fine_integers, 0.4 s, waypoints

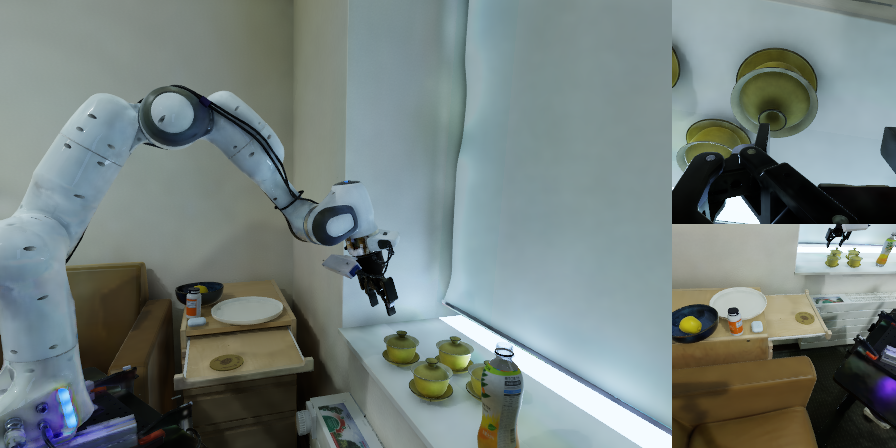R 646 -321 205, 25 -15 -96, 45 89 -2, 77. Camera -204 -847 558, 77 62 -13, 62 -78 -1
64600,-32087,20471,6528,27843,-1253,7681

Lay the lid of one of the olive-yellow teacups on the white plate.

65232,-36756,16008,7275,27921,-966,7703
